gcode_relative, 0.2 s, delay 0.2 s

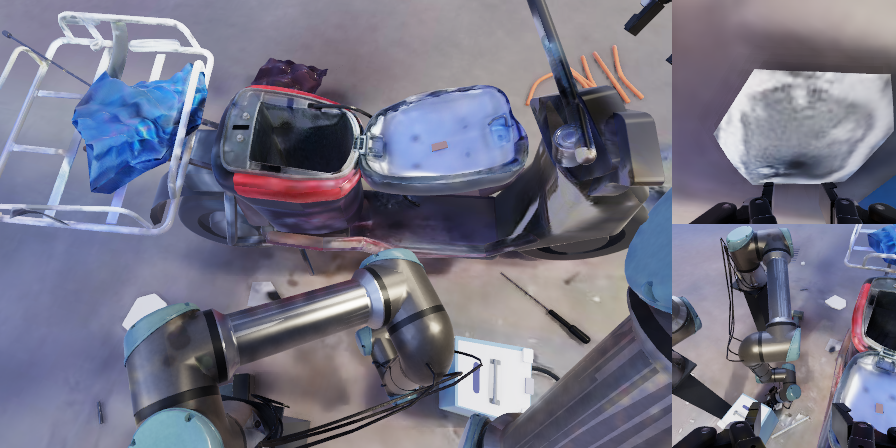R 538 -238 1036, -36 46 -81, 86 50 -10, 62. L 189 -87 14, -60 -22 -77, 35 -94 0, 40. Camera 93 28 1397, 41 16 -90, 17 -98 -9

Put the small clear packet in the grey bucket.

T1 G91 G1 X0.0 Y0.0 Z0.0 A0.0 B0.0 C0.0 S61.9
T2 G91 G1 X11.4 Y1.5 Z0.2 A1.4 B-3.2 C4.2 S40.5
